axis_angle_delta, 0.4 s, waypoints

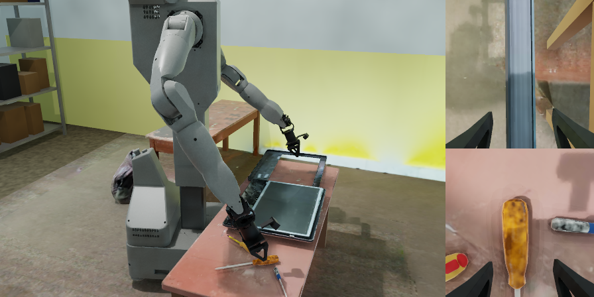R 352 -685 49, 39 14 -91, 33 -94 0, 56. L 576 435 12, 42 -10 -90, -23 -97 0, 56. Base. Camera 327 -1916 893, -8 94 -34, 100 9 0

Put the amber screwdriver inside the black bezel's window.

right position: 0.4 0.3 -2.2; rotation: 0.98 -0.08 0.17 0.3; gripper: 5.6
left position: -0.1 -1.2 1.1; rotation: -0.46 0.62 -0.64 0.6; gripper: 5.8
